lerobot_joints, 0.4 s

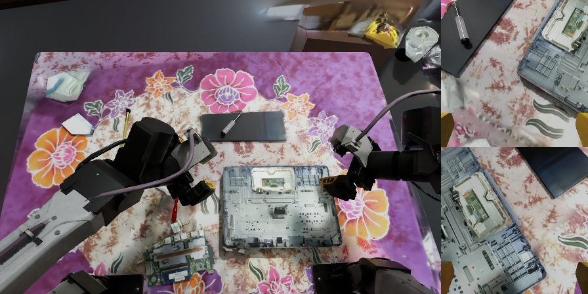R joints -9 73 53 -55 -35 -59, 259 -254 137, 29 54 -79, 83 -55 -7, 94. L joints -35 81 56 -30 18 18, 266 61 135, 27 -56 -79, -87 -49 5, 94. Camera 112 15 672, 35 -2 -94, -5 -100 0
{"right_j1.pos": -8.8, "right_j2.pos": 73.1, "right_j3.pos": 52.8, "right_j4.pos": -55.4, "right_j5.pos": -35.1, "right_j6.pos": -59.4, "right_grip.pos": 100, "left_j1.pos": -35.4, "left_j2.pos": 81.3, "left_j3.pos": 56.3, "left_j4.pos": -30.4, "left_j5.pos": 17.9, "left_j6.pos": 18.5, "left_grip.pos": 100}

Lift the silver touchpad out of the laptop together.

{"right_j1.pos": -5.2, "right_j2.pos": 79.8, "right_j3.pos": 49.6, "right_j4.pos": -51.2, "right_j5.pos": -41.0, "right_j6.pos": -73.0, "right_grip.pos": 100, "left_j1.pos": -41.3, "left_j2.pos": 93.4, "left_j3.pos": 58.5, "left_j4.pos": -20.5, "left_j5.pos": 24.1, "left_j6.pos": 25.9, "left_grip.pos": 100}
